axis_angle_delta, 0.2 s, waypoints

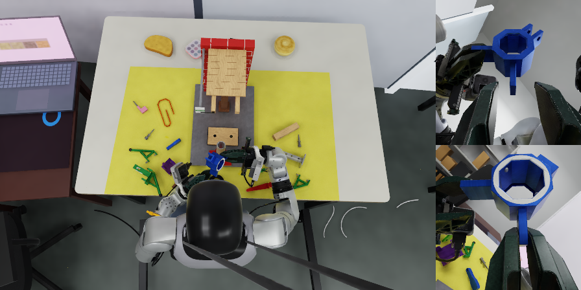R 216 -25 198, -4 97 23, 64 -15 75, 6. L 165 26 176, 31 -56 77, -57 54 62, 31. Camera -5 0 1024, 30 -1 -96, 0 -100 1

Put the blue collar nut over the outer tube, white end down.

right position: -0.2 0.7 0.5; rotation: 0.98 0.20 0.01 1.2; gripper: 0.0
left position: 0.0 0.1 -0.1; rotation: 0.33 0.94 -0.11 0.3; gripper: 3.1
